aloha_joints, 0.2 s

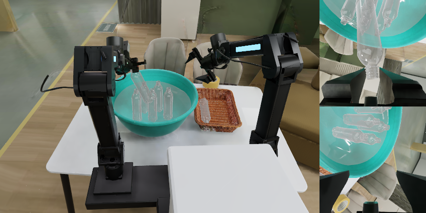R joints 14 99 73 -18 -22 60, 443 -74 339, 55 52 -65, 36 56 75, 85. L joints 0 81 55 -9 17 -5, 416 198 366, 77 -30 -56, 19 95 -24, 24. Camera -466 128 847, 78 -5 -62, -5 -100 1
[-0.007, 1.411, 0.965, -0.165, 0.290, -0.095, 0.28, 0.240, 1.732, 1.266, -0.306, -0.380, 1.041, 0.99]

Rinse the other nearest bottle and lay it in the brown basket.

[0.038, 1.313, 0.900, -0.076, 0.352, -0.265, 0.00, 0.316, 1.657, 1.212, -0.208, -0.312, 1.235, 1.00]
